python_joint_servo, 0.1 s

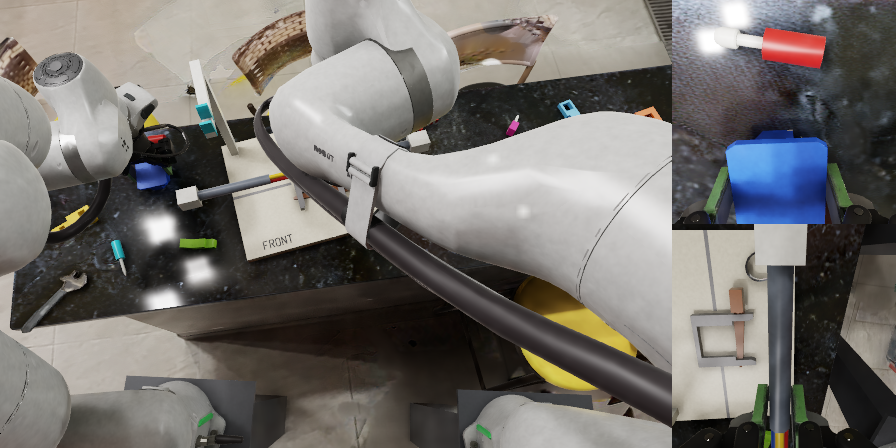R joints -8 -5 44 -123 5 116 108, 404 3 264, -6 -1 -100, -95 -29 7, 15. L joints 7 17 5 -139 -3 156 3, 478 412 30, 0 0 -100, 25 -97 0, 61. Camera 75 5 917, 32 2 -95, 4 -100 -1
right.servo_j([-0.138, -0.085, 0.765, -2.153, 0.091, 2.032, 1.888])
right.gripper.move(0.015)
left.servo_j([0.127, 0.298, 0.093, -2.431, -0.061, 2.730, 0.047])
left.gripper.move(0.061)

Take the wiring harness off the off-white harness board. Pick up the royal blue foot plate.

right.servo_j([-0.120, -0.171, 0.758, -2.309, 0.139, 2.159, 1.874])
right.gripper.move(0.000)
left.gripper.move(0.021)
